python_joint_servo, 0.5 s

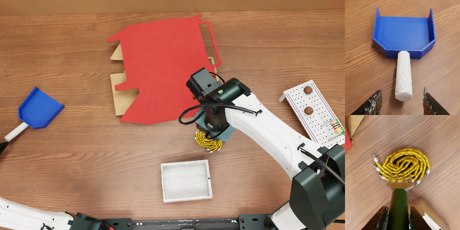R joints 33 99 74 -64 0 71, 260 -79 114, 1 1 -100, -61 -79 -1, 17. L joints 69 136 97 -73 55 117, 262 546 60, 68 -50 -53, -59 -81 1, 39. Camera 29 36 910, 33 -1 -94, -3 -100 0
right.servo_j([0.583, 1.725, 1.293, -1.125, -0.007, 1.237])
right.gripper.move(0.017)
left.servo_j([1.196, 2.375, 1.687, -1.276, 0.955, 2.036])
left.gripper.move(0.039)

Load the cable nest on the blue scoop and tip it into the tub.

right.gripper.move(0.000)
left.servo_j([1.109, 2.344, 1.542, -1.047, 0.983, 1.891])
left.gripper.move(0.040)
